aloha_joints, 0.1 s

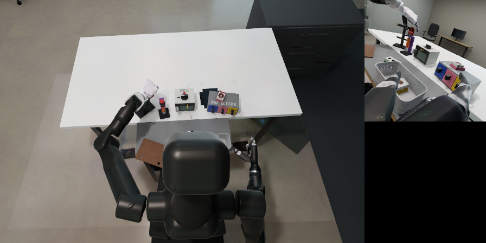R joints 21 -15 -13 -38 5 9 2, 321 -265 153, 70 71 -1, 68 -67 30, 92, tips 1 72 171, 2 176 175, -12 94 122, -29 102 125, -45 106 121. L joints -64 38 -45 22 55 -12 -28, 627 197 163, 41 25 -88, 67 -73 11, 62, tips -4 92 160, -3 175 160, 11 110 106, 31 106 108, 49 108 108. Camera -92 20 1174, 46 0 -89, -2 -100 -1
[-1.114, 0.658, -0.779, 0.380, 0.960, -0.206, -0.486, 0.70, -0.004, 0.092, 0.160, -0.003, 0.175, 0.160, 0.011, 0.110, 0.106, 0.031, 0.106, 0.108, 0.049, 0.108, 0.108, 0.366, -0.266, -0.230, -0.655, 0.094, 0.153, 0.030, 1.00, 0.001, 0.072, 0.171, 0.002, 0.176, 0.175, -0.012, 0.094, 0.122, -0.029, 0.102, 0.125, -0.045, 0.106, 0.121]

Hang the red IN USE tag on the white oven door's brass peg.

[-1.117, 0.663, -0.792, 0.398, 0.965, -0.190, -0.469, 0.67, -0.004, 0.092, 0.160, -0.003, 0.175, 0.160, 0.011, 0.110, 0.106, 0.031, 0.106, 0.108, 0.049, 0.108, 0.108, 0.366, -0.266, -0.230, -0.655, 0.094, 0.153, 0.030, 1.00, 0.001, 0.072, 0.171, 0.002, 0.176, 0.175, -0.012, 0.094, 0.122, -0.029, 0.102, 0.125, -0.045, 0.106, 0.121]
